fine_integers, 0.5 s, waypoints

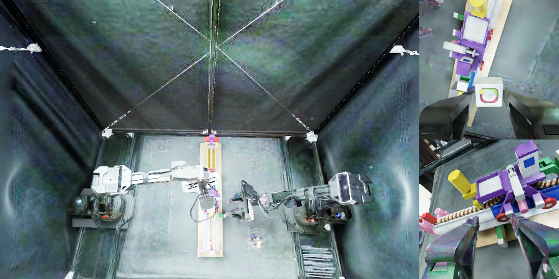R -4 -96 142, -11 91 -39, 93 -4 -37, 38. L 66 39 211, 1 0 -100, -30 95 0, 36. Camera -208 17 1216, 45 -1 -89, 2 -100 2
-423,-9613,14200,-16335,-12127,-6616,3796,6620,3928,21095,-4814,30924,29,3581

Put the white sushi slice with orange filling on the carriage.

-439,-9581,14229,-16313,-12120,-6630,3810,3715,1979,20526,-3061,31170,-30,0
